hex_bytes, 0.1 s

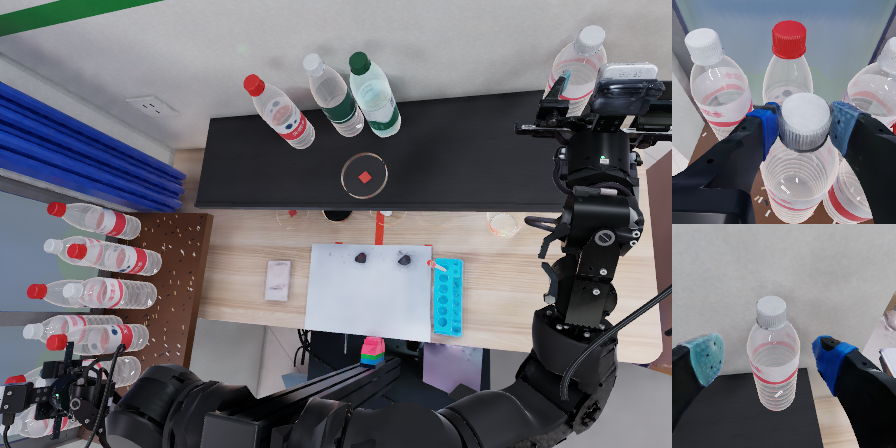R 162 484 278, 20 24 95, 98 0 -20, 56. L -798 574 -127, -96 28 3, 3 -1 100, 30. Camera 897, -32 92 23, 95 33 0

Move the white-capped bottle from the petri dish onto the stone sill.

8008008008008008006507BF8018118097FF80CFFF
